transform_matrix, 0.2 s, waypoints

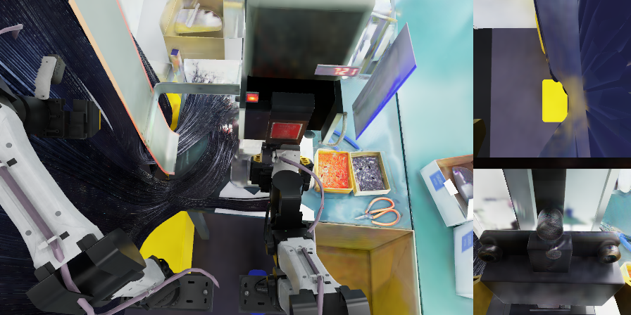R 303 -121 159, 92 -1 -40, -2 -100 -1, 86. L 273 295 385, 47 -1 -88, -2 -100 0, 94. Camera -26 -29 898, 41 2 -91, 3 -100 0
right matrix: 0.400 -0.018 0.917 0.303 -0.012 -1.000 -0.014 -0.121 0.917 -0.005 -0.400 0.159; gripper: 0.086
left matrix: 0.880 -0.020 0.475 0.273 -0.020 -1.000 -0.005 0.295 0.475 -0.005 -0.880 0.385; gripper: 0.094

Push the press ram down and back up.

right matrix: 0.288 -0.010 0.958 0.310 -0.007 -1.000 -0.008 -0.119 0.958 -0.005 -0.288 0.196; gripper: 0.081
left matrix: 0.879 -0.021 0.476 0.273 -0.021 -1.000 -0.005 0.295 0.476 -0.005 -0.879 0.385
